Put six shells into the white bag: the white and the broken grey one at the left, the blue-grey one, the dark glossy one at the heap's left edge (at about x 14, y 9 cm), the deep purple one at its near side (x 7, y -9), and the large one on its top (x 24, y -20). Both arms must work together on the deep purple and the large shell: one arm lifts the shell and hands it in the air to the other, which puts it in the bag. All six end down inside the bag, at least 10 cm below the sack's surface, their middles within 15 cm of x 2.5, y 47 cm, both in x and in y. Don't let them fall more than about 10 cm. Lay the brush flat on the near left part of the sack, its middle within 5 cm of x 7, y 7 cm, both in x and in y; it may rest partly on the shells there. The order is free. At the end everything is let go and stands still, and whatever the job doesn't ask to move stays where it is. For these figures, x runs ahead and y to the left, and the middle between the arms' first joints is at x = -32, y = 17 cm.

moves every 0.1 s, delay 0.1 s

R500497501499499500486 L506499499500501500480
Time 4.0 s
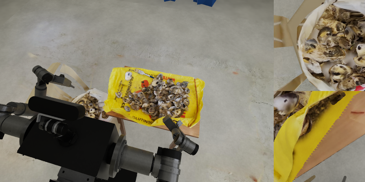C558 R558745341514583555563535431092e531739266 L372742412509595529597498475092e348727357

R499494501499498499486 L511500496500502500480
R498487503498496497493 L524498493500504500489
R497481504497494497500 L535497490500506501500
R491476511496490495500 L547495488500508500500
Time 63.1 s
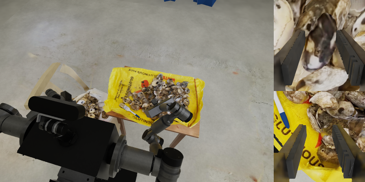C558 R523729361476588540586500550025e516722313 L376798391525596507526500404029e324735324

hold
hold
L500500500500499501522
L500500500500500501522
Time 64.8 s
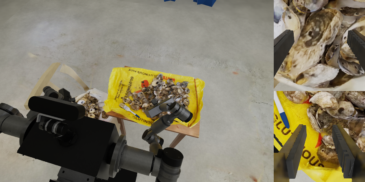C558 R523729361476588540586500550025e516722313 L380780392527596511538500408050e329735329

L512444505502490497500
L511452505501492498500
L508466504501495498500
L505480502501497499500
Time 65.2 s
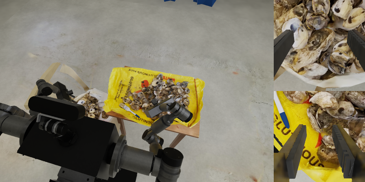C558 R523729361476588540586500550025e516722313 L383761393528594517549500413050e336735337

L502491501
L501498501
hold
hold
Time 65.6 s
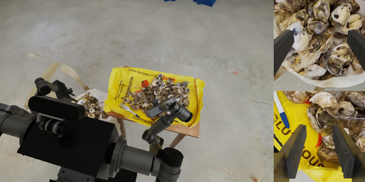C558 R523729361476588540586500550025e516722313 L384757394529594518551501414050e339735340

hold
hold
hold
hold
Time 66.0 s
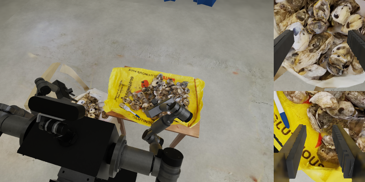C558 R523729361476588540586500550025e516722313 L384757394529594518551501414050e339735340

hold
hold
hold
hold
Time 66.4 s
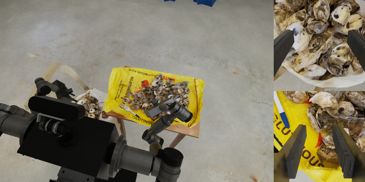C558 R523729361476588540586500550025e516722313 L384757394529594518551501414050e339735340

hold
hold
hold
hold
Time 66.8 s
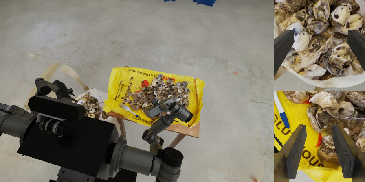C558 R523729361476588540586500550025e516722313 L384757394529594518551501414050e339735340

done
